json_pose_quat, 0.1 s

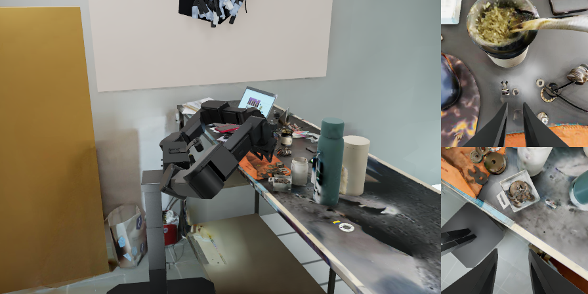R 451 -277 164, 30 30 -90, 70 -71 0, 36. L 620 285 51, 57 6 -82, 10 -100 -1, 18. Base. Camera 78 -1732 756, 13 93 -34, 99 -13 0
{"right": {"position": [0.451, -0.277, 0.164], "rotation": [0.085, -0.903, -0.370, -0.203], "gripper": 0.036}, "left": {"position": [0.620, 0.285, 0.051], "rotation": [0.017, -0.953, -0.045, -0.299], "gripper": 0.018}, "base": [0.000, 0.000, 0.000]}

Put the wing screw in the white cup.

{"right": {"position": [0.451, -0.277, 0.165]}, "left": {"position": [0.620, 0.290, 0.036], "rotation": [0.019, -0.956, -0.048, -0.288]}}
